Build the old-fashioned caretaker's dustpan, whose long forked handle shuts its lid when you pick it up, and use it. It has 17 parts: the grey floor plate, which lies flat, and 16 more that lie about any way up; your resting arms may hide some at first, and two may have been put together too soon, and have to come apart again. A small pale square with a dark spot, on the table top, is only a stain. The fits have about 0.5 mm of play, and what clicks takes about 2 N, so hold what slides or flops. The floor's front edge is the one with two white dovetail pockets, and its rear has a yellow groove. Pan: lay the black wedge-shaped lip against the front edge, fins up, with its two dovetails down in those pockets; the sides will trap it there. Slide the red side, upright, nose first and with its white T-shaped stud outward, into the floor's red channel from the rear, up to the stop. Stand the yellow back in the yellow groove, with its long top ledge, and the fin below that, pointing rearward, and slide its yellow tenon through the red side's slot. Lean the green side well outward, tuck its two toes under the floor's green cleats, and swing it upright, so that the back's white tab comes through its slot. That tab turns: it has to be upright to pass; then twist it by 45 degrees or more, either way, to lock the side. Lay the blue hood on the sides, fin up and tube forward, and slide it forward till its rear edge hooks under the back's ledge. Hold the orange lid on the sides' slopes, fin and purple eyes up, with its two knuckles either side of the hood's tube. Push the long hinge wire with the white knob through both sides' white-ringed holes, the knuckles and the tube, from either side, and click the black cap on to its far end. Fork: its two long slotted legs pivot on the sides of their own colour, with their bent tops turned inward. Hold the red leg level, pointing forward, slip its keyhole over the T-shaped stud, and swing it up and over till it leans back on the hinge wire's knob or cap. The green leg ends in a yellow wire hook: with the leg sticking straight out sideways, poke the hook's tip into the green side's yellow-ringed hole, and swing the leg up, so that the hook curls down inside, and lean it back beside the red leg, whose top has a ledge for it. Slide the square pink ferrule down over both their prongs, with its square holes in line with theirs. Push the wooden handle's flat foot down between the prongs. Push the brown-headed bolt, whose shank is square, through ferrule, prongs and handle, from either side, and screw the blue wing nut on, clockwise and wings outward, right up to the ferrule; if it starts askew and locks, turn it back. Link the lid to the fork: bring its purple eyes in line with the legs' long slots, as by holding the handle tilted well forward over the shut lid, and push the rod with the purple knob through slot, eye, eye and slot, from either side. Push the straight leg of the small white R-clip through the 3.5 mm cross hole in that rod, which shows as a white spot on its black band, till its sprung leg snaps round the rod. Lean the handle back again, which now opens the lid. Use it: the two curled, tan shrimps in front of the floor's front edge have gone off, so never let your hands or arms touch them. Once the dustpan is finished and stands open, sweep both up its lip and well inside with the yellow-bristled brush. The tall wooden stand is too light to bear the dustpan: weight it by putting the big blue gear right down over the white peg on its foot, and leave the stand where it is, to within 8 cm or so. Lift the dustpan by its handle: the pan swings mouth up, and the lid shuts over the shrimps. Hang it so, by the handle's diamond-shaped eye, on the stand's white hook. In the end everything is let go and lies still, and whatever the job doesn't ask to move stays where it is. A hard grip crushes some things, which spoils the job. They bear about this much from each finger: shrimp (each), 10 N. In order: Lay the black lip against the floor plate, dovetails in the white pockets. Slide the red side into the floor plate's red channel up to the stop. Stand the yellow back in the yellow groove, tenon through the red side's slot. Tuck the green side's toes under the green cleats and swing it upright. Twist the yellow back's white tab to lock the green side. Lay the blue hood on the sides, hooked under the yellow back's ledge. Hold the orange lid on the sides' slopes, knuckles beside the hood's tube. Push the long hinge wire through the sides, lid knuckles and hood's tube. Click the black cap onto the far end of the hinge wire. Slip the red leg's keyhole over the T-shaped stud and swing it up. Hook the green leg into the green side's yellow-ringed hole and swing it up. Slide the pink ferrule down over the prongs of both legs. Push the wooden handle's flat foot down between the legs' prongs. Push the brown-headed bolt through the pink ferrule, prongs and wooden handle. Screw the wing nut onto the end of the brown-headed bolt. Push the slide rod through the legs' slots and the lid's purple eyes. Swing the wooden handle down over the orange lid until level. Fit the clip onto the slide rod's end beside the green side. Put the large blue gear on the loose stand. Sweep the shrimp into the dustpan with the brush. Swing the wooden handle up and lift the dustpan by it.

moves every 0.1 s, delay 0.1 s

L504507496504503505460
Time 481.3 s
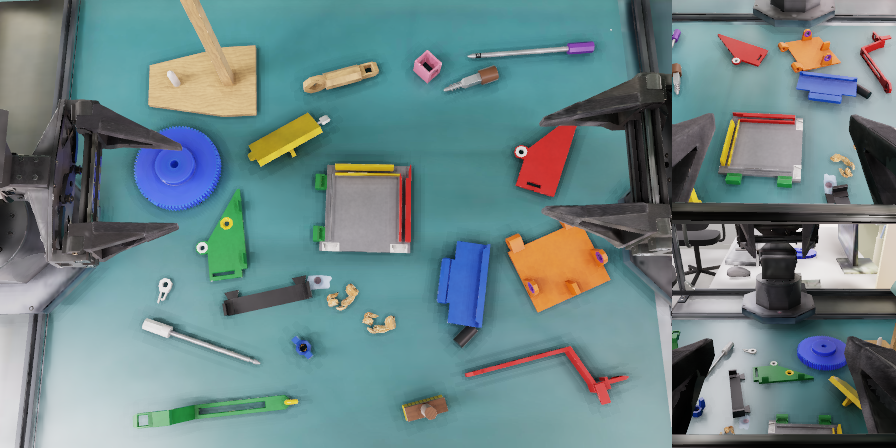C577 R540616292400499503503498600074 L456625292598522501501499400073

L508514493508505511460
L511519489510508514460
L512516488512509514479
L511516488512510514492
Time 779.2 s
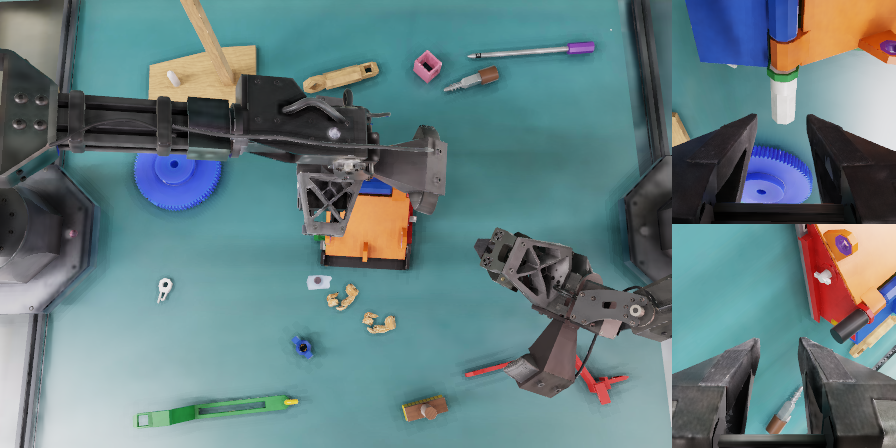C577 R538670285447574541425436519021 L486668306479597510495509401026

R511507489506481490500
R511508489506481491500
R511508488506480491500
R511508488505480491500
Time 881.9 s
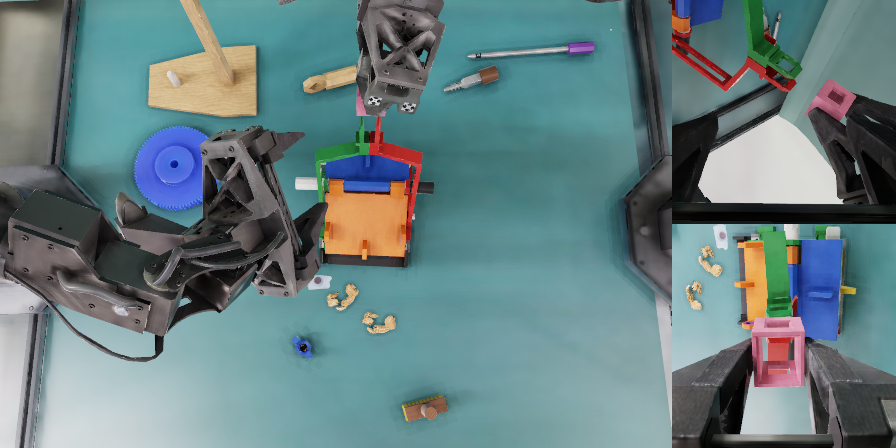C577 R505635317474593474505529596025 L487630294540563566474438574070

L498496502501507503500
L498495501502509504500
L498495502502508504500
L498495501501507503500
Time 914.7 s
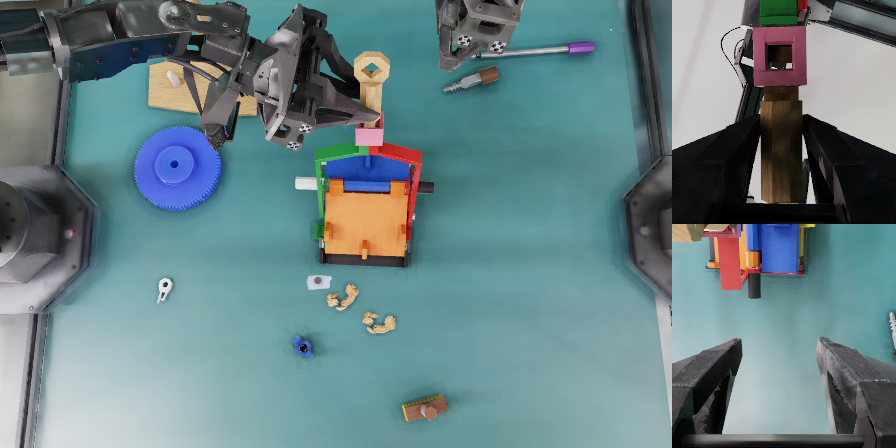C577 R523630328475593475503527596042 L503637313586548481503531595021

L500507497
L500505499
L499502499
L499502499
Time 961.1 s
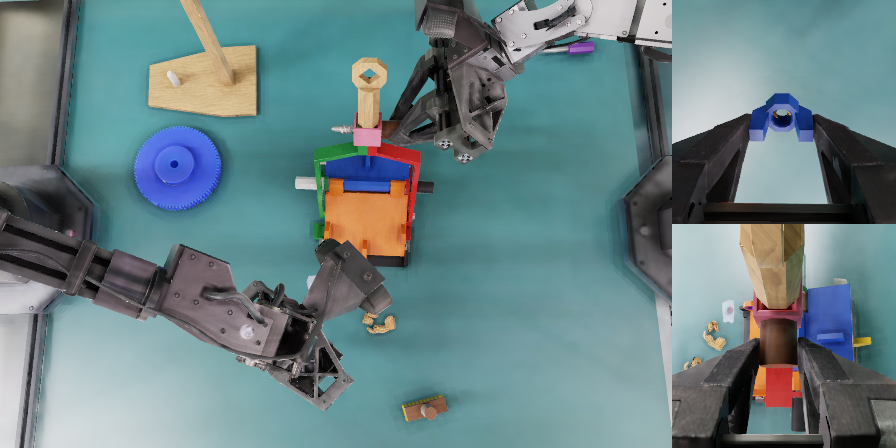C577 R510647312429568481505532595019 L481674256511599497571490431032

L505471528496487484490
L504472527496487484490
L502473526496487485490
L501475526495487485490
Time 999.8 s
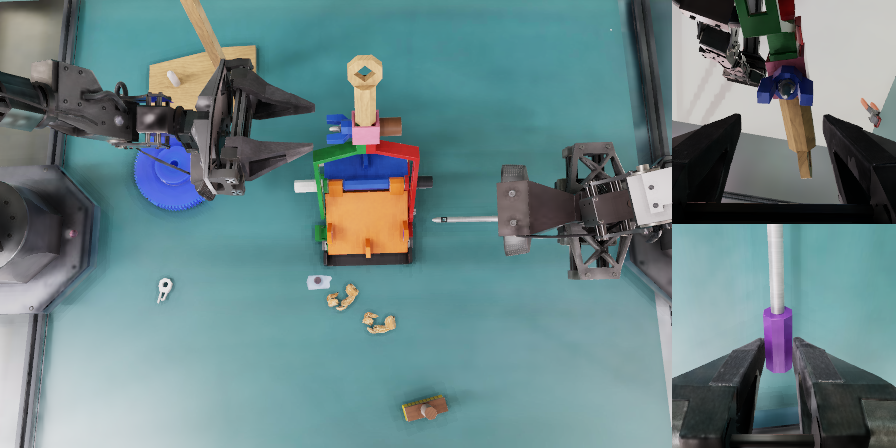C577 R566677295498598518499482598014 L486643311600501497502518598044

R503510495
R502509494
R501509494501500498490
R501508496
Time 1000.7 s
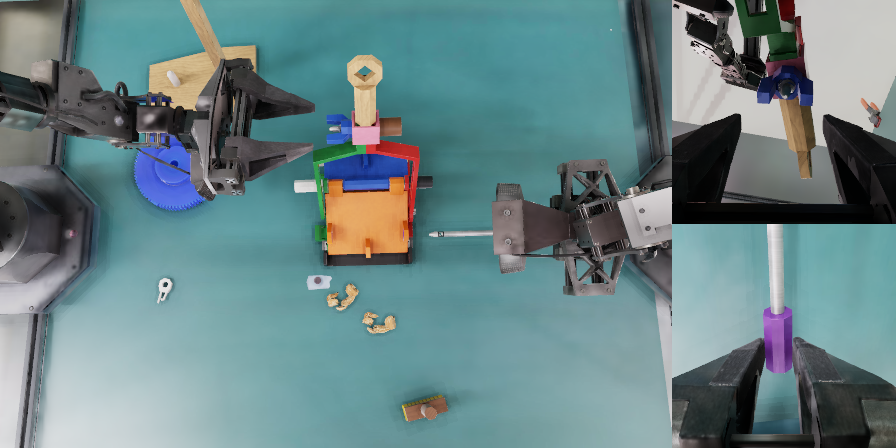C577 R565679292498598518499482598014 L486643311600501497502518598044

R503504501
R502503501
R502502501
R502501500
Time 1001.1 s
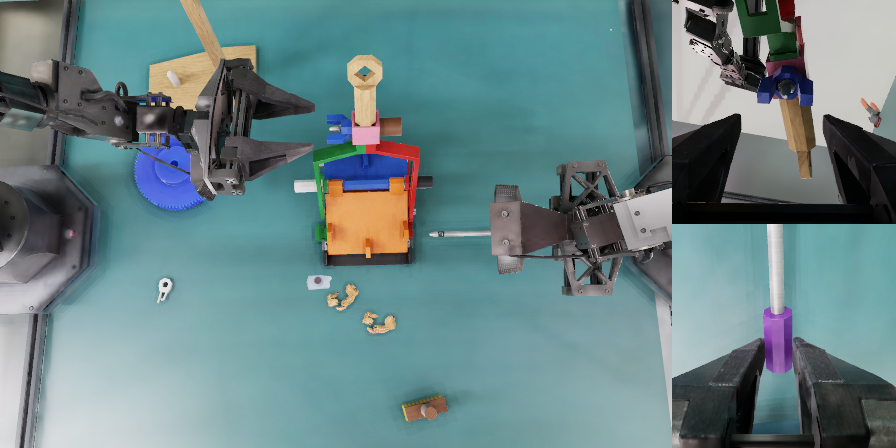C577 R566680292499598519499481598014 L486643311600501497502518598044

R501501500
R502501501
hold
L497495500492499499476
L494489501485499499476
L493486501481499499486
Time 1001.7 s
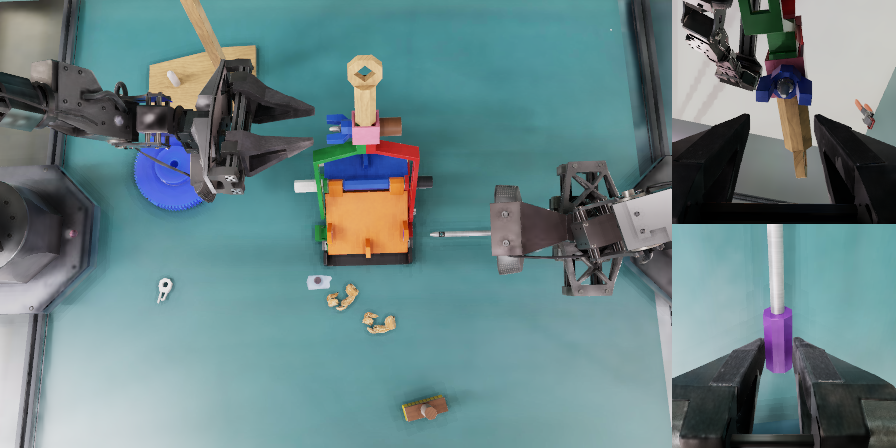C577 R566680292500598519499481598014 L486642311600501498502528596022

L494487501481499499500
L496490501480500499500
L497491502479499499500
L497492502479499499500
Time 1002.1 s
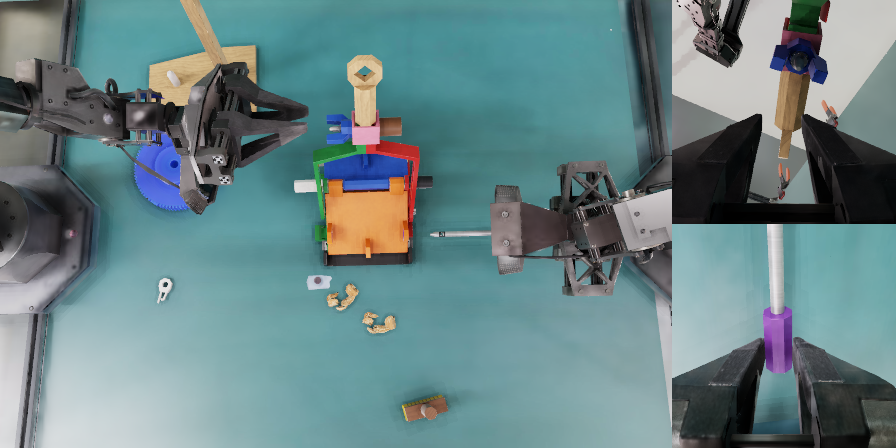C577 R566680292500598519499481598014 L485638312600499499502552585020

L497492502479500498500
L498492502479500498500
L498492502479500498500
L499492502479500498500
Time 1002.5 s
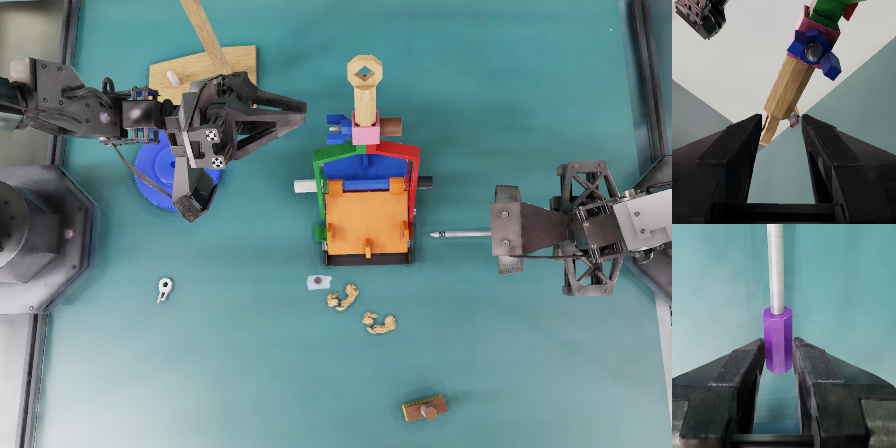C577 R566680292500598519499481598014 L484636312600497499502571570020

L499492501479500498500
L500492501479500498500
L500492501479501498500
L501492500479501498500
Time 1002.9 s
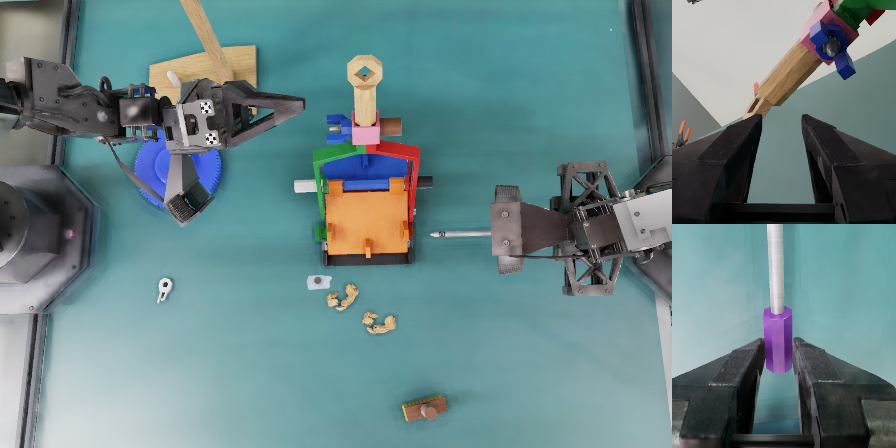C577 R566680292500598519499481598014 L484634314600495501504589545020

L501491500480501497500
L501491500480501497500
L502490500479502497500
L502490500479502496500
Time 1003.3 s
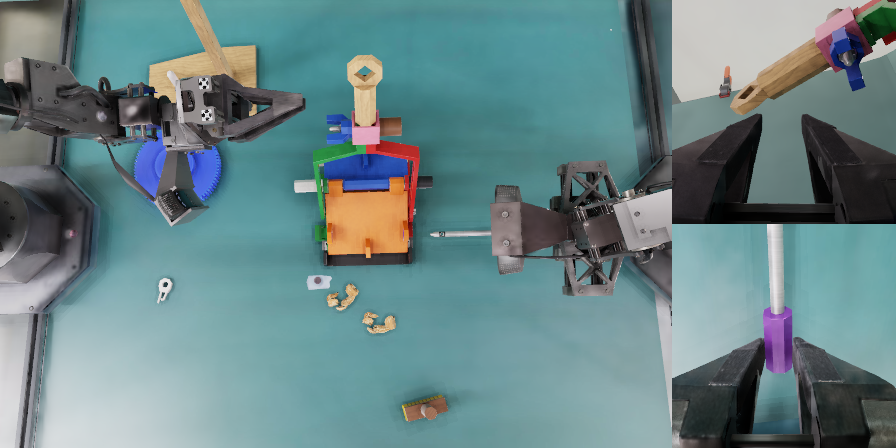C577 R566680292500598519499481598014 L484633315600494502505597523020

L502489501479501496500
L503489500479502496500
L503489500479502496500
L503489501480502496500
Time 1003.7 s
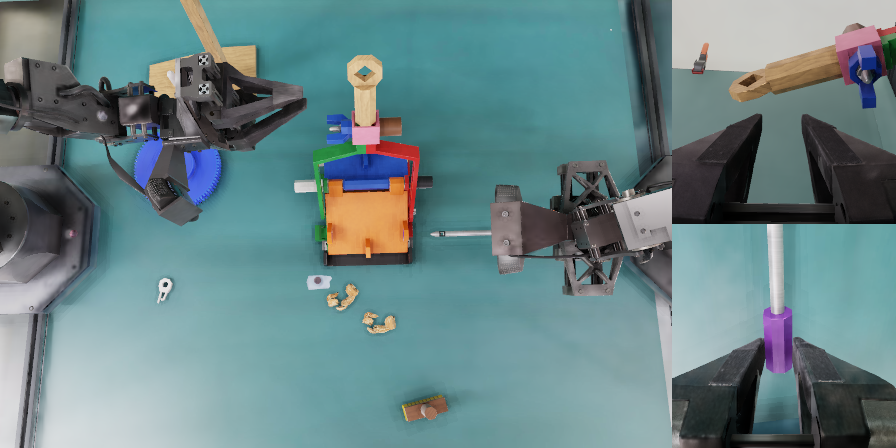C577 R566680292500598519499481598014 L485631316600492503508599491020

L503489501480502496500
L503489500479502496500
L503489500479502496500
L503489500479502495500
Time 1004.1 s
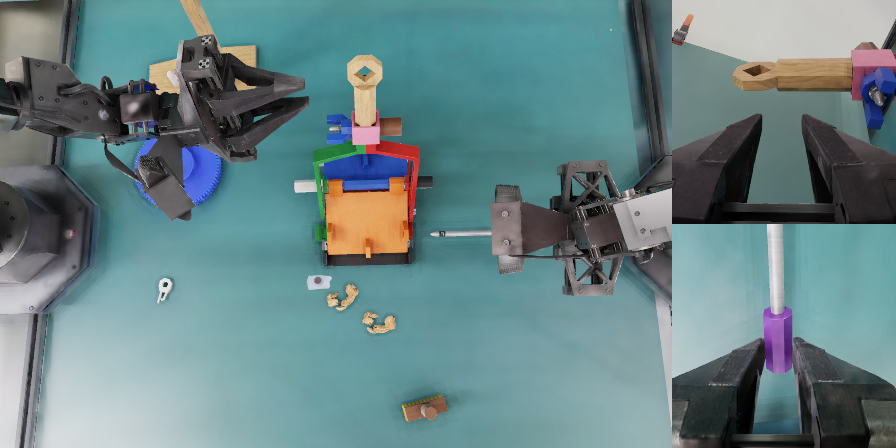C577 R566680292500598519499481598014 L485630317599490503511594468020

L503489501480502495500
L503490500480503495500
L503490500480503496500
L504491500479503496500
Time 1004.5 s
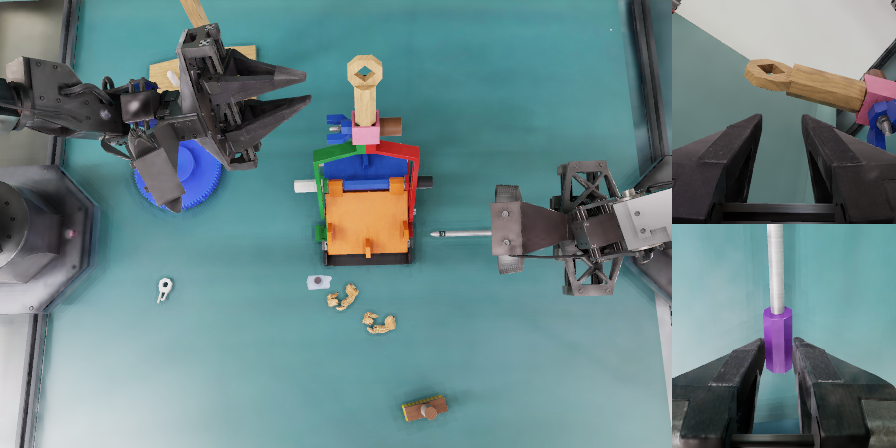C577 R566680292500598519499481598014 L486628318599487504514582444020

L504492500479503496500
L504492500480503496500
L504492500480503496500
L504492500480503496500
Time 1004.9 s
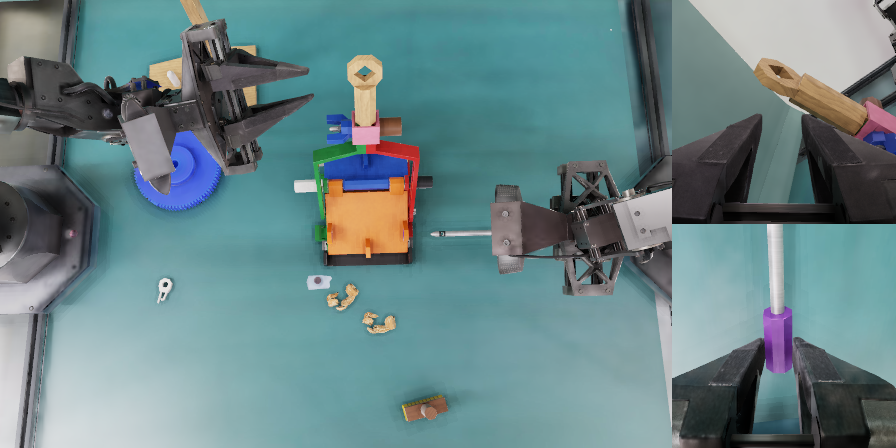C577 R566680292500598519499481598014 L486627318599484506514560421020

L505493500480504495500
L505493501480504495500
L505494501480504496500
L505494500480504496500
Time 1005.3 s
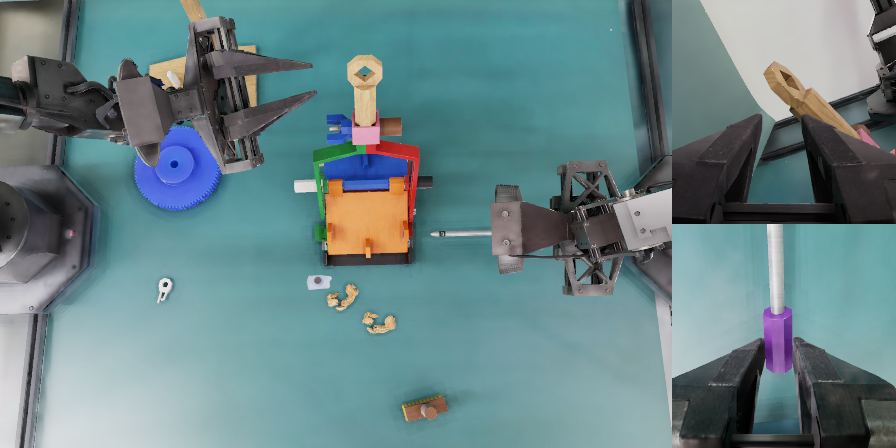C577 R566680292500598519499481598014 L487626319598481507514539409020

L505494500480504496500
L505494499480504496500
L506495499480504496500
L506495499480504495500
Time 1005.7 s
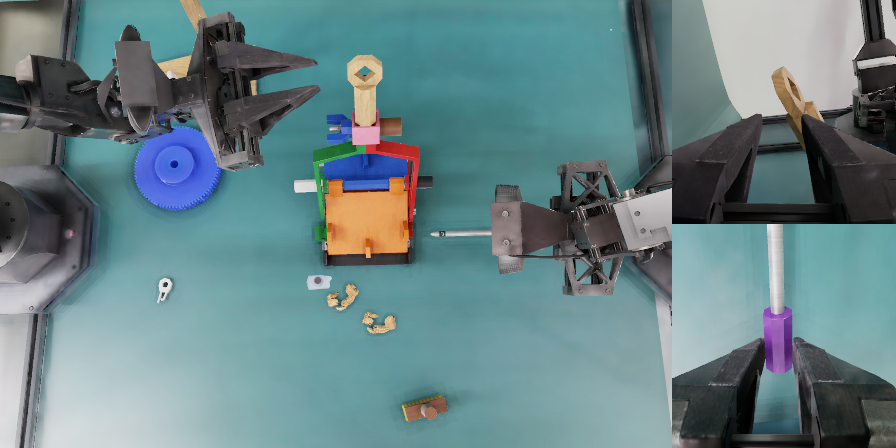C577 R566680292500598519499481598014 L488625320597479508511512401020

L507495499480504495500
L507495500480504495500
L508496500481505496500
L509498499484504496500
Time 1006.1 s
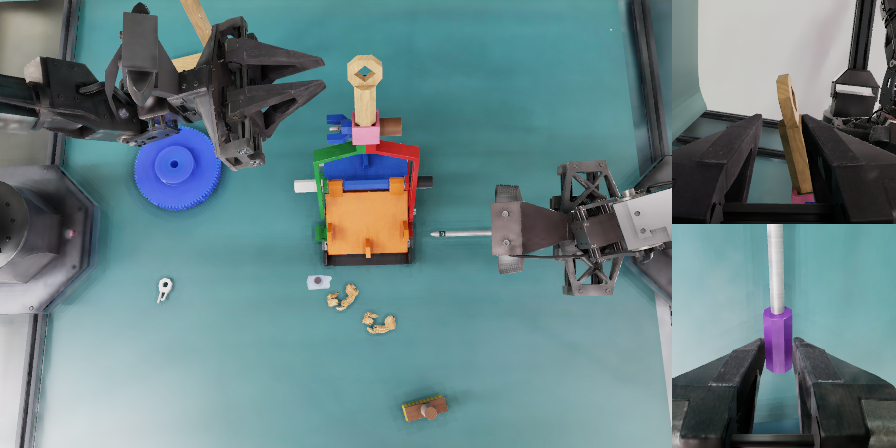C577 R566680292500598519499481598014 L490625321597476510506481402020

L510499500487503497500
L510499498488504497500
L507498499493503498500
L504497499498501498500
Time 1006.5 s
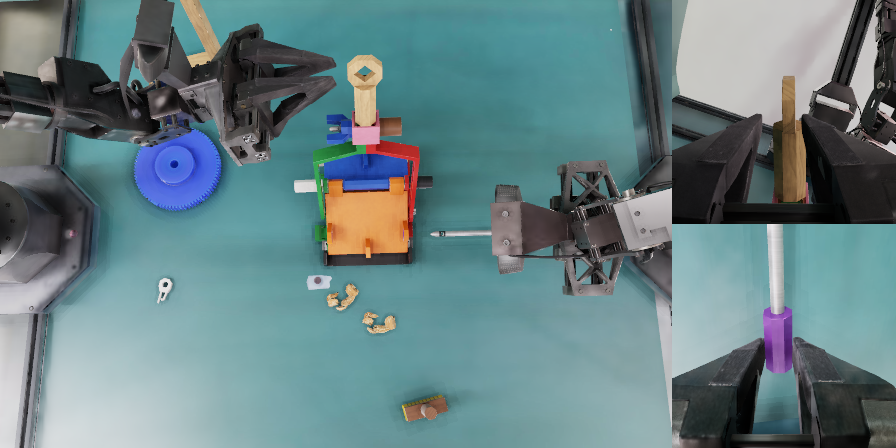C577 R566680292500598519499481598014 L493626321596475511502466406020

L503497498
L502497497
L502496497
L502496498
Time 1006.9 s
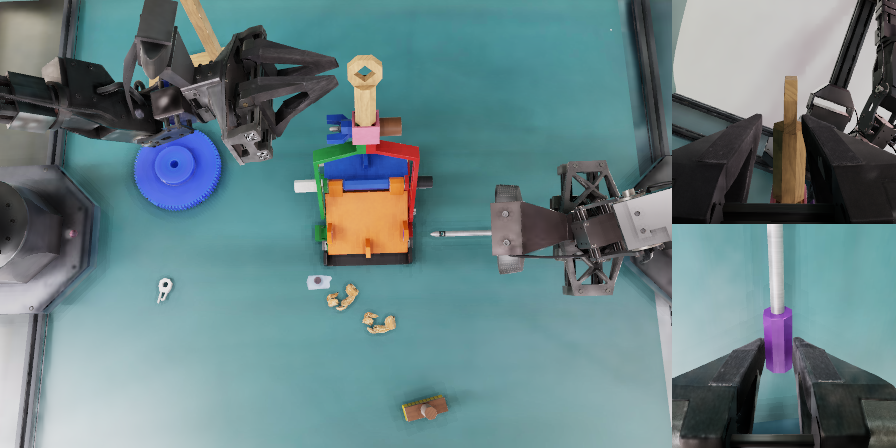C577 R566680292500598519499481598014 L493626321596475512502464407020

L502497498
L501498499
L501499499
hold
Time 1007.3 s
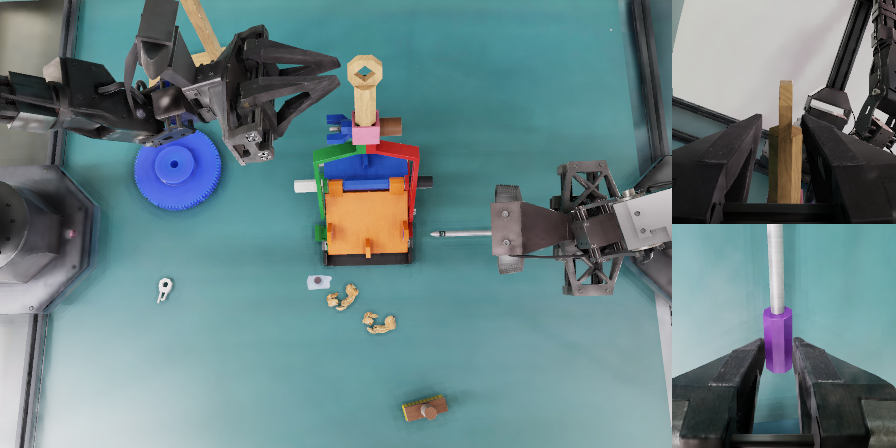C577 R566680292500598519499481598014 L494625321596474511501465406020

hold
hold
hold
L506498500
L512497500
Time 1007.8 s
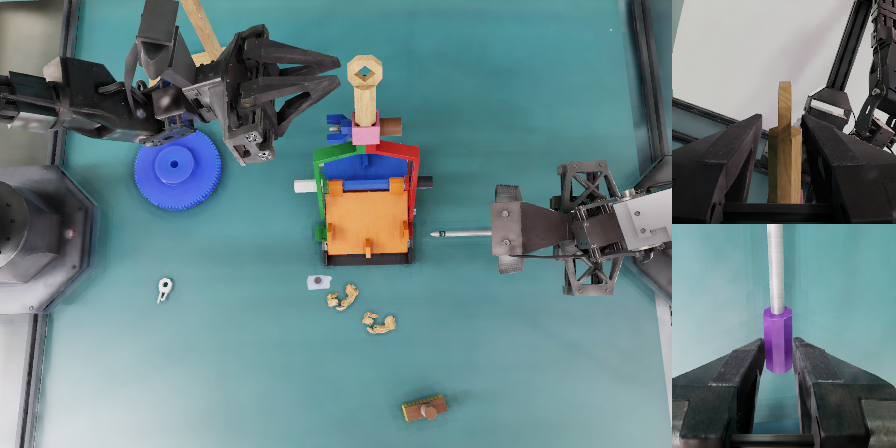C577 R566680292500598519499481598014 L494625321596474511501465406020

L514497500
L512497500
L510498500
L508499501
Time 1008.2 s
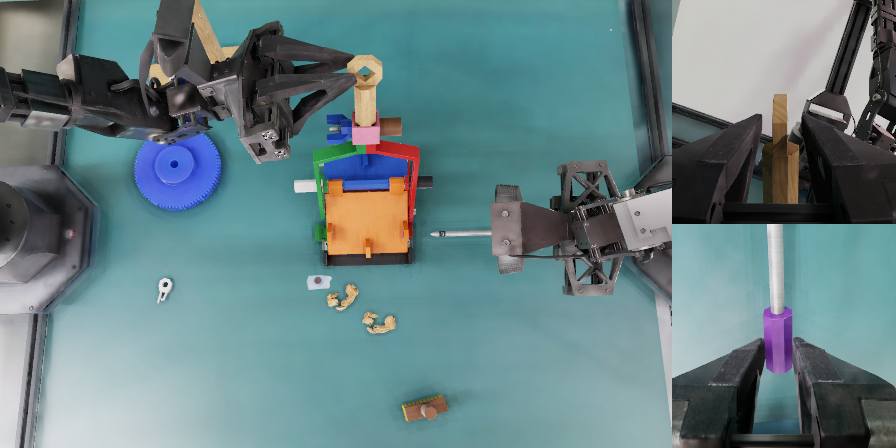C577 R566680292500598519499481598014 L498624321596474510501466406020

L508499501
L508498502
L508497501
L506499500
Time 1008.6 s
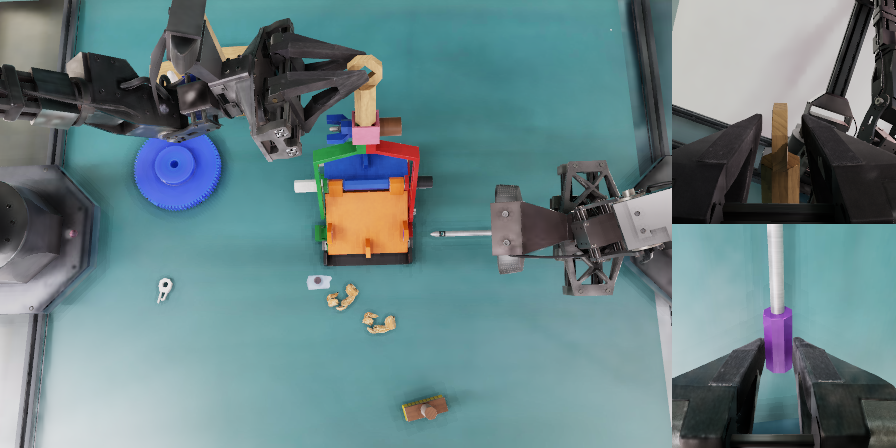C577 R566680292500598519499481598014 L501623321596474511501466406020

L503500500
hold
hold
hold
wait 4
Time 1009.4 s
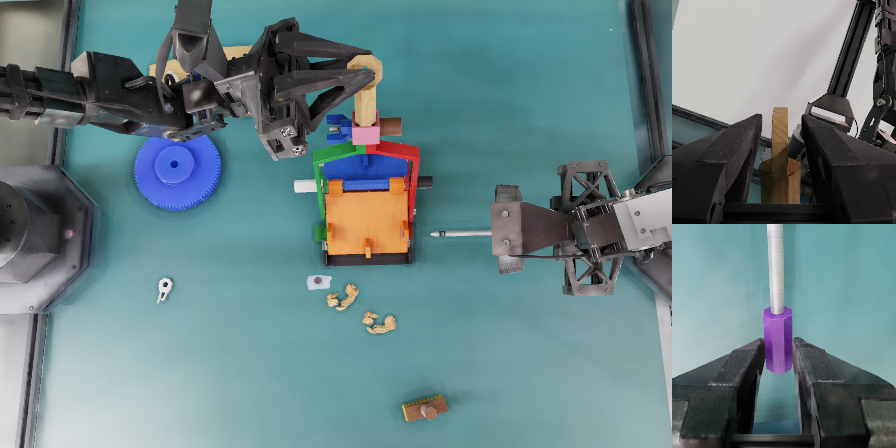C577 R566680292500598519499481598014 L502623321596474511501465406020

hold
L500500500500501500480
L500500500500501500480
L500500500500500500493
L499500501500500500494
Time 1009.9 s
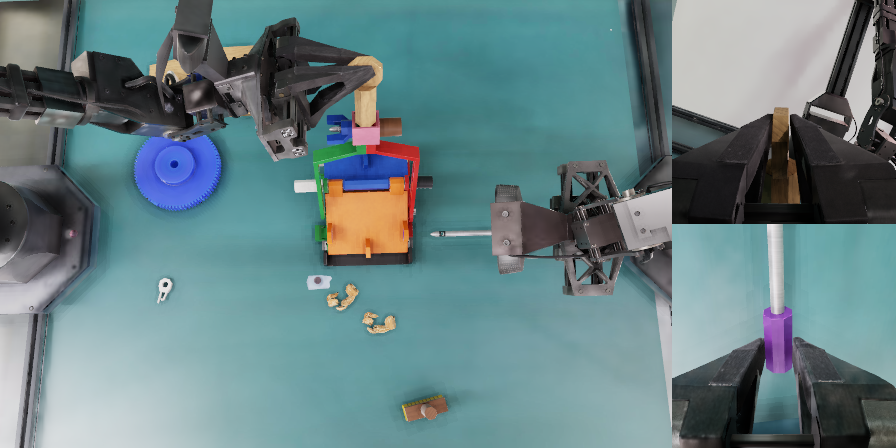C577 R566680292500598519499481598014 L502623321596474510501466406007

L500500501500500500494
L500500501500500500494
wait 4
L500497488505500500494
L500493475511500500494
L500491462516500500494
L499491454518501500494
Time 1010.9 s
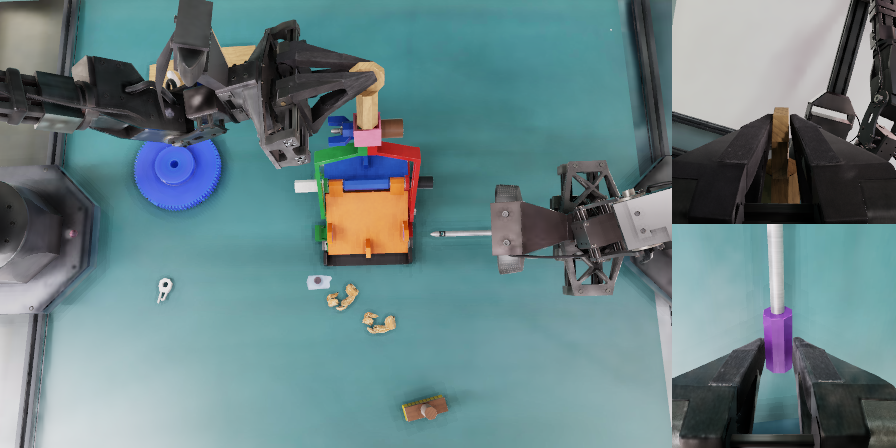C577 R566680292500598519499481598014 L503622317596473509502474403007

L498494464513501500494
L498498466512501501494
L497500463515500501494
L497501468512500501494
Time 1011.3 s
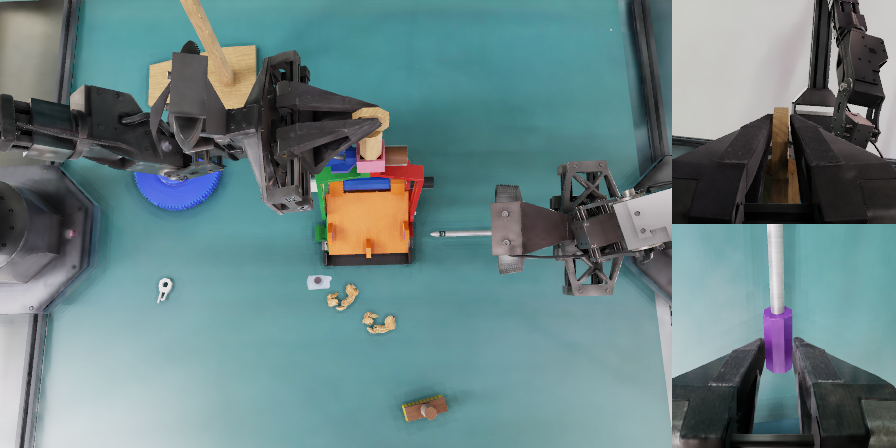C577 R566680292500598519499481598014 L503619305596472503501493400007

L497503465512501501494
L498504464514500501494
L497505471512500501494
L497507466512500501494
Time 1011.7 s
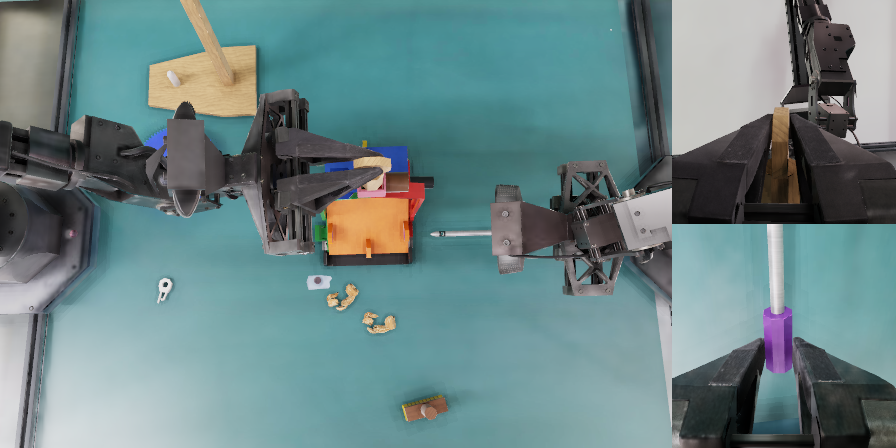C577 R566680292500598519499481598014 L503619293596472498501510401007

L498509464515500501494
L498509470512500501494
L498512467512501501494
L499514466514500501494
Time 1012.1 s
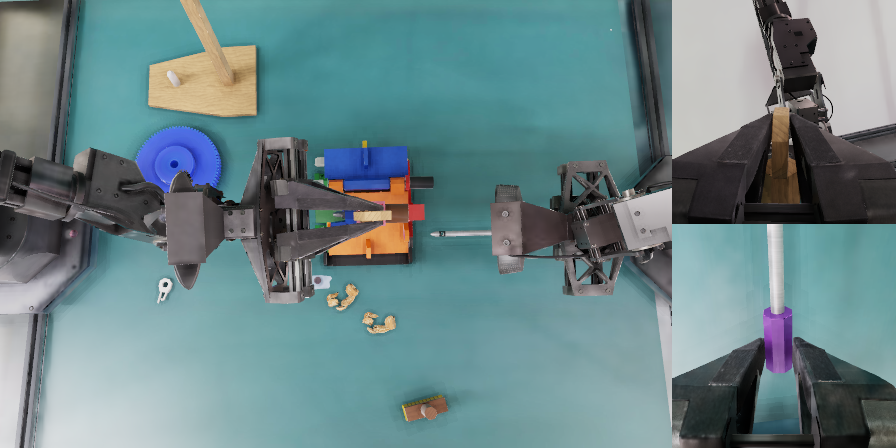C577 R566680292500598519499481598014 L503621282596474494501526404007

L499512471512500501494
L499514469513501501494
L500515469515500500494
L500513475511500500494
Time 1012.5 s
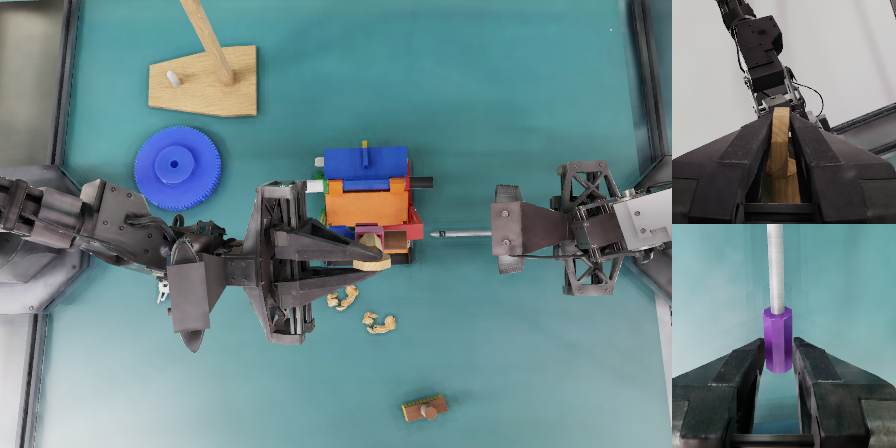C577 R566680292500598519499481598014 L503625271596476489500543410007

L500517473512500500494
L501519472514499500494
L500516477512499500494
L500519476512500500494
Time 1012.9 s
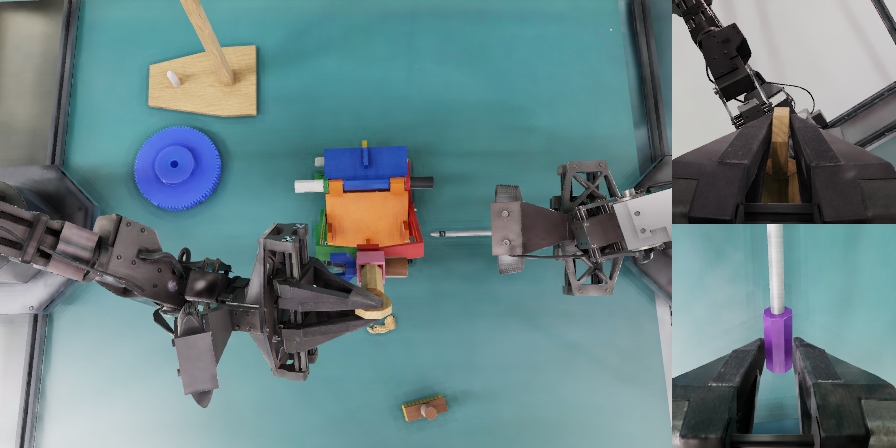C577 R566680292500598519499481598014 L503631261596479485500558418007

L501522475514499500494
L500519479512500500494
L500521479512500500494
L500524478515499500494
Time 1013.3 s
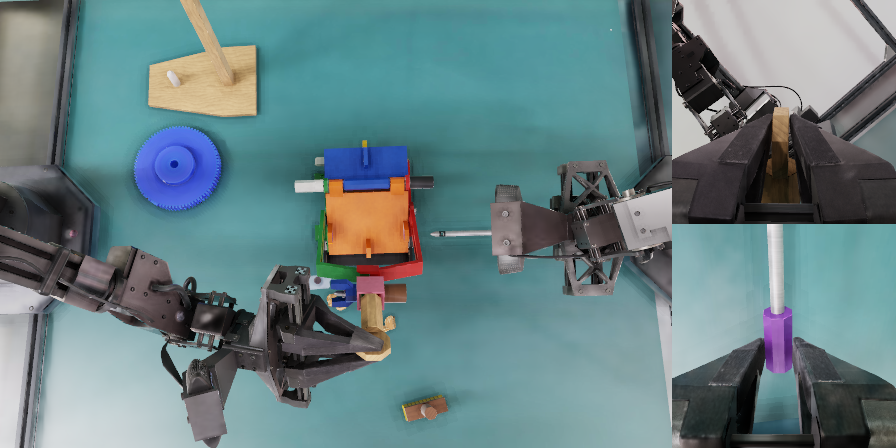C577 R566680292500598519499481598014 L503638252596482481499571430007

L500521482512499500494
L499522484511500500494
L500520485511500499494
L500520485511499500494
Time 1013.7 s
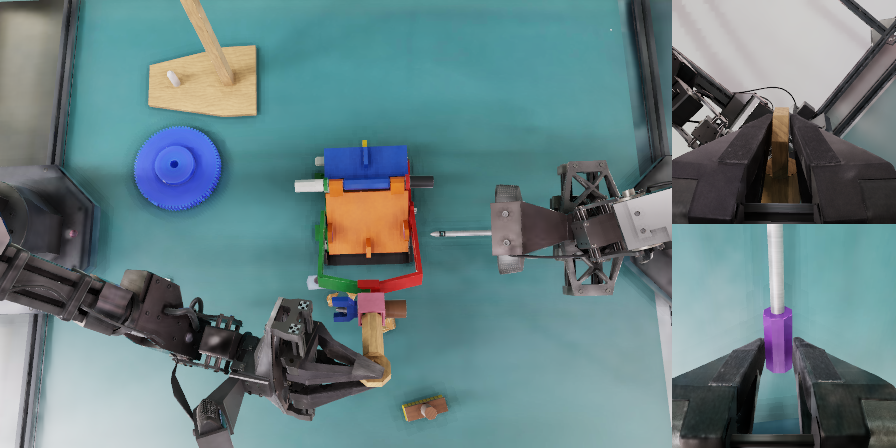C577 R566680292500598519499481598014 L503647245596485478499582443007

L500514490507499500494
L499512492506500500494
L499510493505500499494
L499510494505500499494
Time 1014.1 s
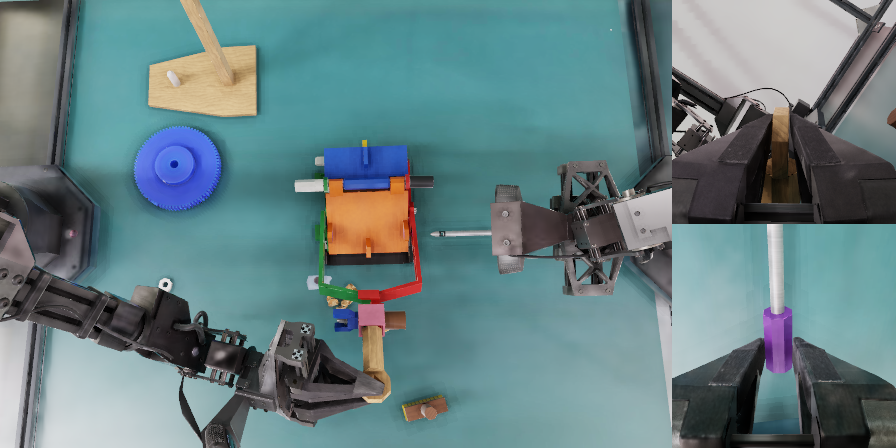C577 R566680292500598519499481598014 L504652241597488477499586450007

L499508495504500499494
L499507495504500500494
L500505496504500500494
L500505496504500500494
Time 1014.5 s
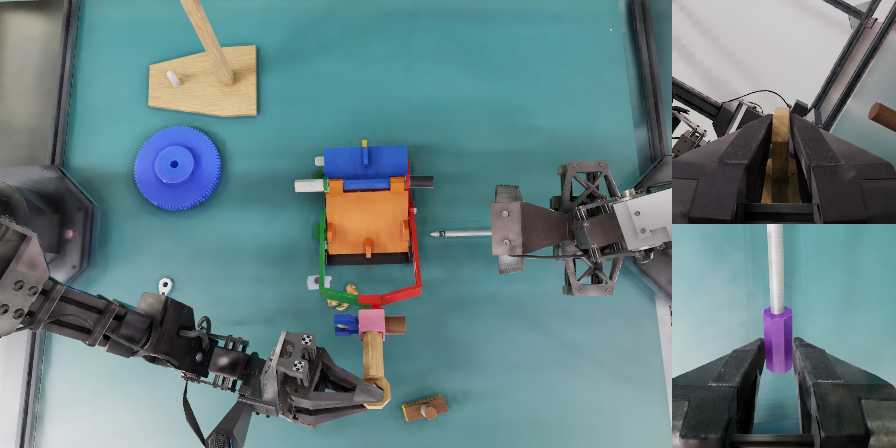C577 R566680292500598519499481598014 L504655239597489476499590455007

L499506495503500500494
L499503496
L499501498
L499498499
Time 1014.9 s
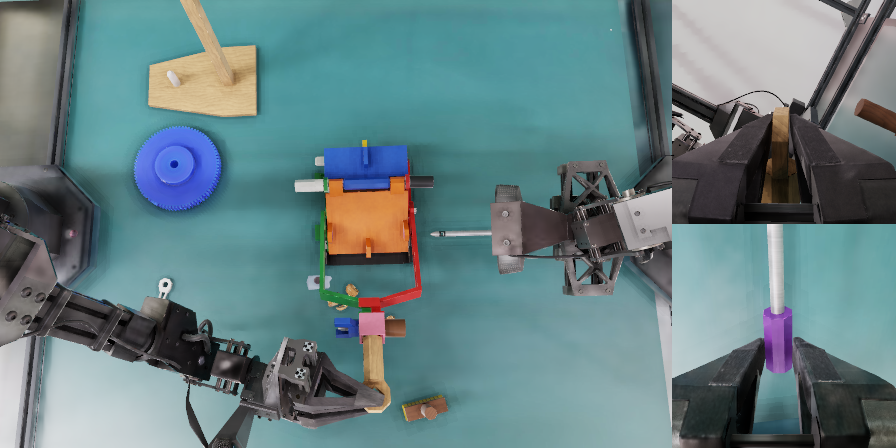C577 R566680292500598519499481598014 L504657238597490476499591458007

L499498500
L499499499
L499499499
L499499499
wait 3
R497500500
R493500500
R490500500
R489499500
R489499500
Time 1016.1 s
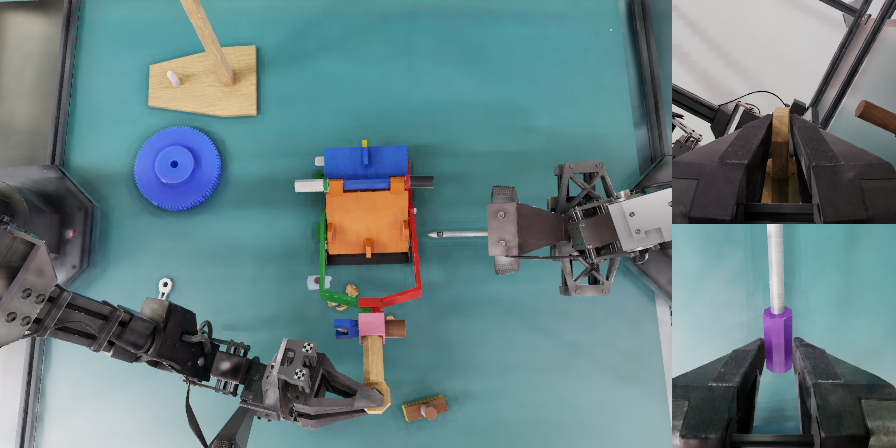C577 R565680292500598519499481598014 L504657238597490476499591458007

R489499500
R491499501
R493499500
R495499501
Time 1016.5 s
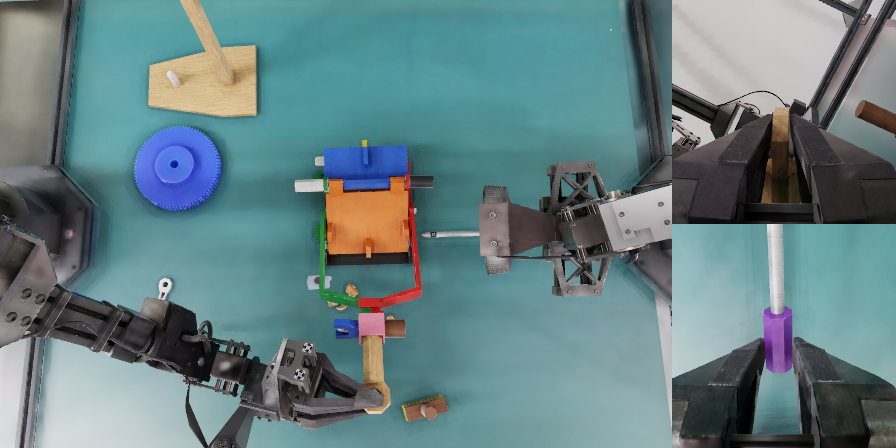C577 R563681292500598519499481598014 L504657238597490476499591458007

R495499500
R495499500
R495499500
R496499501
R498499500
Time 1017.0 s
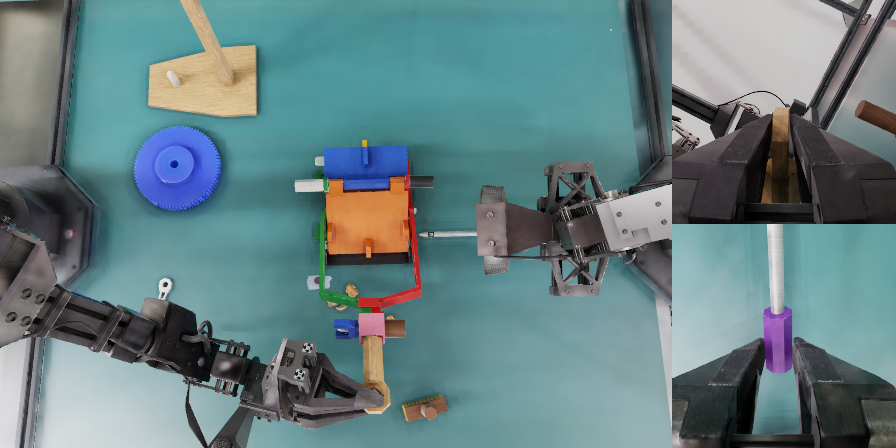C577 R562680292500598519499481598014 L504657238597490476499591458007

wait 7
R498500500
R495500500
R494500500
R493500500
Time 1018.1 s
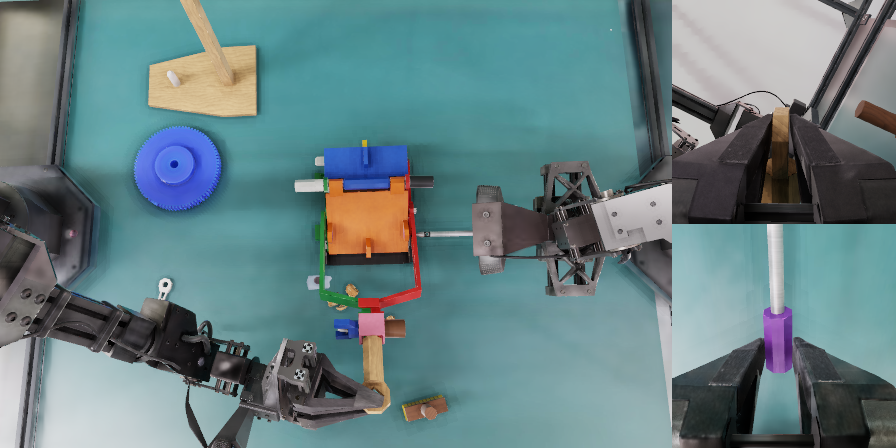C577 R561680292500598519499481598014 L504657238597490476499591458007

R493500500
R494500501
R493500500
R493499500
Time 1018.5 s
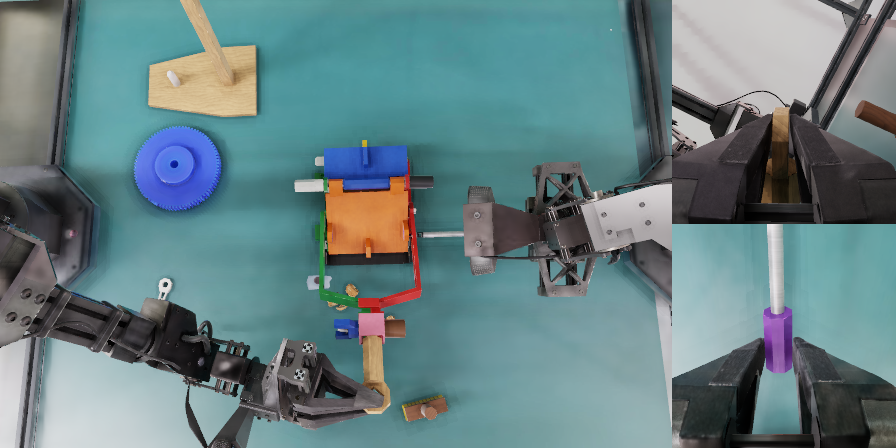C577 R559680292500598519499481598014 L504657238597490476499591458007

R495499500
R498500501
hold
hold
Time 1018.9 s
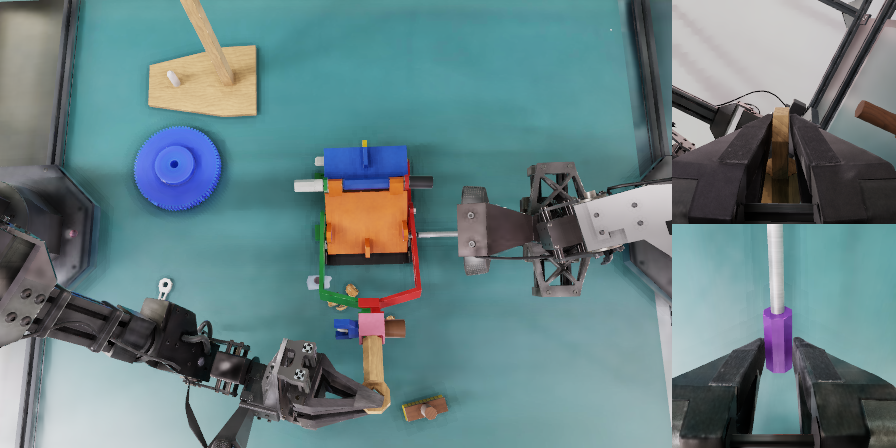C577 R557680292500598519499481598014 L504657238597490476499591458007

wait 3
R497499500
R494499500
R492499500
R491499500
R494500500
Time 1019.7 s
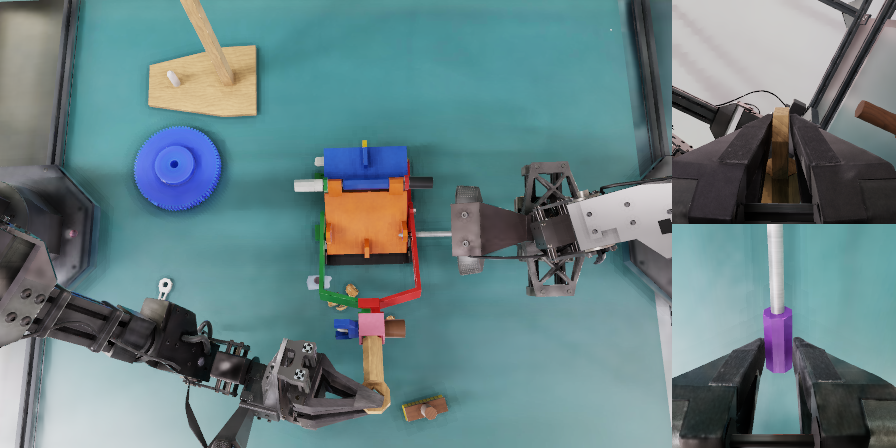C577 R555680292500598519499481598014 L504657238597490476499591458007

R494500500
R493499500500501499490
R494499499
R497499499
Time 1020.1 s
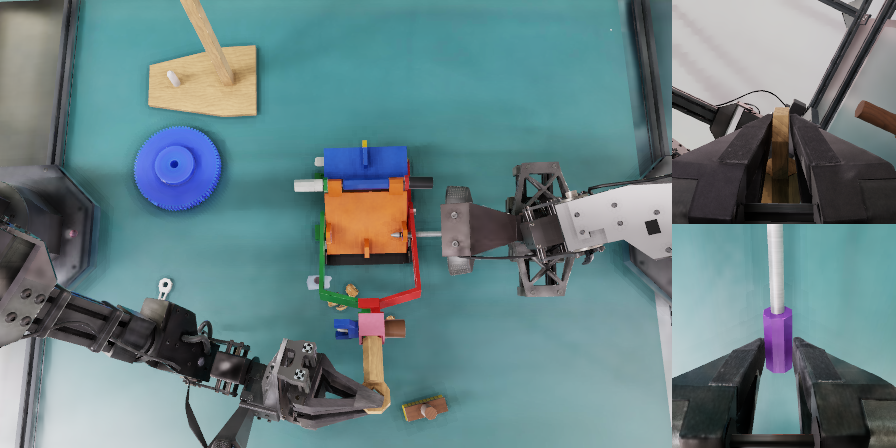C577 R552680292501598519499481598014 L504657238597490476499591458007

hold
hold
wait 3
R492499500
R484500500
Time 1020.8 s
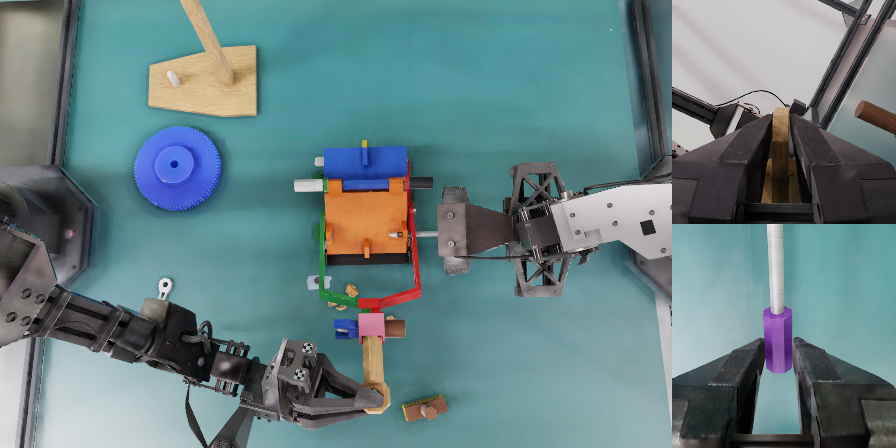C577 R552680291501598519499481598014 L504657238597490476499591458007

R478500500
R476500500
R478500500
R481500500
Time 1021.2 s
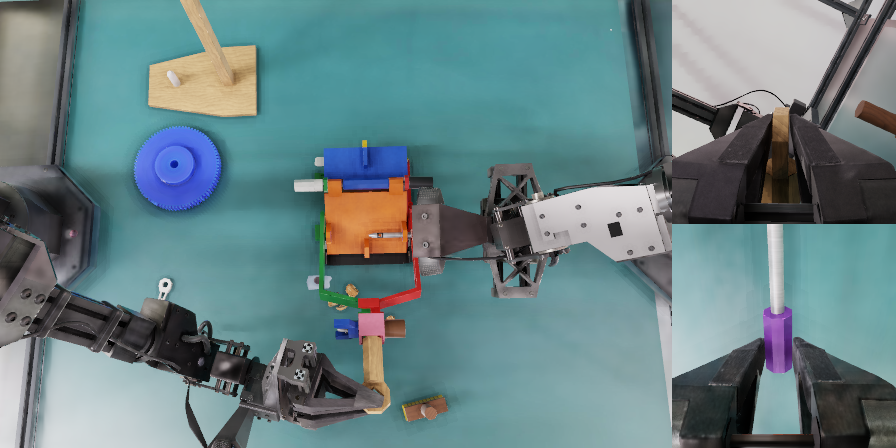C577 R545680291501598519499481598014 L504657238597490476499591458007

R484500500
R490499500
R492499500500500499490
R492499500
